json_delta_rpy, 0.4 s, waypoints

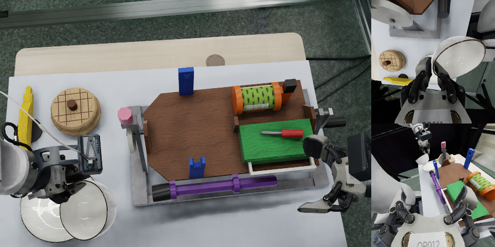R 319 -149 266, 21 96 -18, 95 -25 -19, 125. L 354 253 176, 7 -47 -88, -99 -11 -2, 5. Camera 129 62 1014, 37 -3 -93, -7 -100 0

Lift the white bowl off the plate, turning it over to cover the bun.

{"right": {"position": {"x": 0.8, "y": 32.0, "z": 32.9}, "rotation": {"roll": 0.0, "pitch": 27.0, "yaw": 6.0}, "grip": 1.00}, "left": {"position": {"x": -26.6, "y": -98.5, "z": 78.7}, "rotation": {"roll": -24.7, "pitch": -13.5, "yaw": -0.5}, "grip": 0.00}}
